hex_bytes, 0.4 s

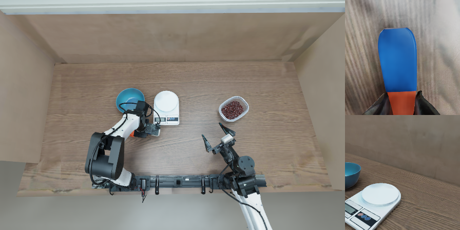R 168 686 181, -54 -2 84, 84 -12 53, 91. L -172 882 230, -1 100 -1, -11 -1 -99, 18. Camera 912, -1 94 35, 100 1 0

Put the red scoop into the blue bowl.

8008008008008008000008068075727F28107F5FFF
